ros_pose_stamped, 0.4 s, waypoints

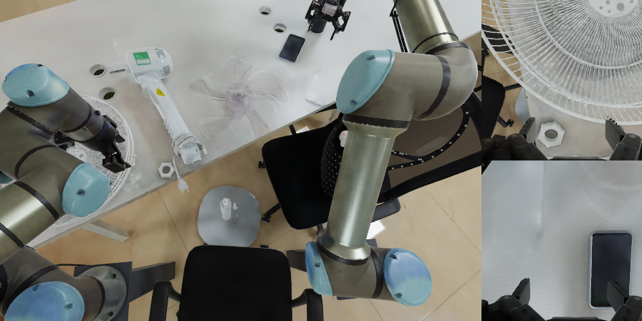R 837 -399 121, 0 0 -100, 49 87 0, 87. L 372 290 141, 3 -5 -100, 97 25 2, 80. Camera 92 2 767, 35 -7 -93, -9 -100 4
right_pose: {position: {x: 0.8374, y: -0.3992, z: 0.1208}, orientation: {x: -0.251, y: -0.968, z: 0.002, w: 0.000}}
right_gripper: {position: 0.0872}
left_pose: {position: {x: 0.3721, y: 0.2900, z: 0.1405}, orientation: {x: 0.614, y: 0.789, z: -0.010, w: 0.025}}
left_gripper: {position: 0.0805}

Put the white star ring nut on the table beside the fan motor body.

right_pose: {position: {x: 0.8379, y: -0.3992, z: 0.1209}, orientation: {x: -0.253, y: -0.967, z: 0.001, w: -0.003}}
right_gripper: {position: 0.0876}
left_pose: {position: {x: 0.3604, y: 0.2059, z: 0.1015}, orientation: {x: 0.691, y: 0.723, z: -0.001, w: 0.000}}
left_gripper: {position: 0.0802}
